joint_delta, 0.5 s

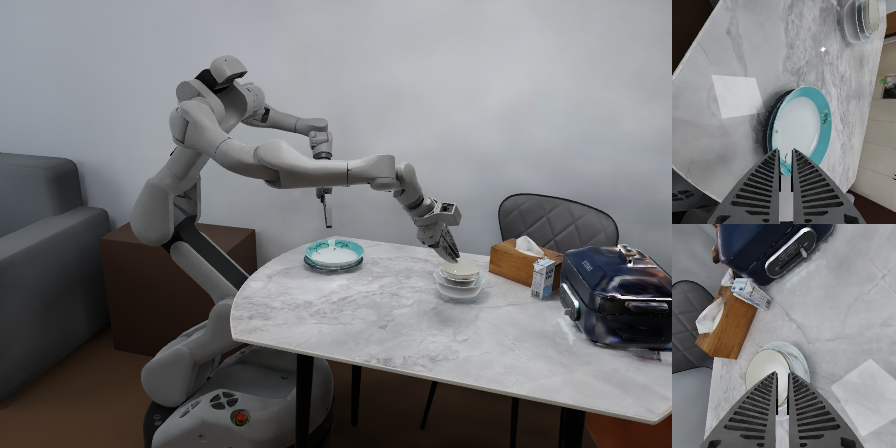R joints 20 -20 -61 -45 121 -52 -34, 735 -5 151, 40 46 -79, -4 -85 -52, 13. L joints 117 51 -51 -122 -138 61 26, 247 264 102, 31 -59 -74, 34 -66 67, 15. Camera 992 -1659 851, -33 88 -34, 94 35 0

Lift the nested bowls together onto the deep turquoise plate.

R502499494504489498520501 L473496521482532471492501
